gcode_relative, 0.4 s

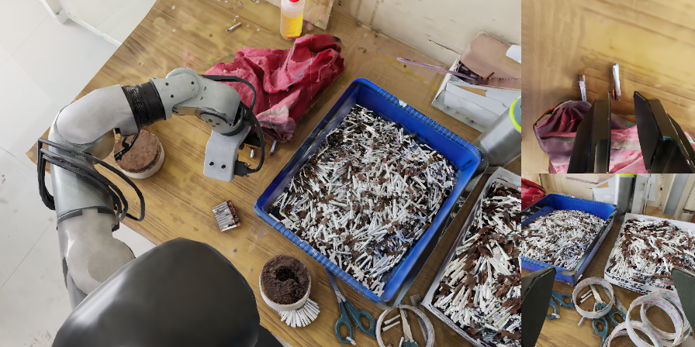R 176 -261 218, 85 45 -26, 46 -89 -1, 82. L 301 211 35, 19 -7 -98, -44 89 -15, 17. Camera 102 -44 756, 23 26 -94, 71 -70 -2

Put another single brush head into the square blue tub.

T2 G91 G1 X7.3 Y-2.3 Z-20.0 A0.0 B0.0 C0.0 S16.6
